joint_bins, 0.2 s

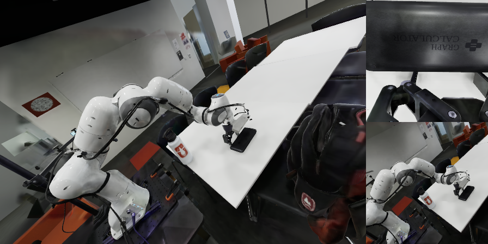R joints -30 59 17 -92 -25 146 -91, 644 -141 1, -1 4 -100, -100 -2 0, 83. Camera 198 -602 615, 36 82 -44, 68 -56 -48

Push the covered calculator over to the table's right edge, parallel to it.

126 131 125 136 129 124 128 255
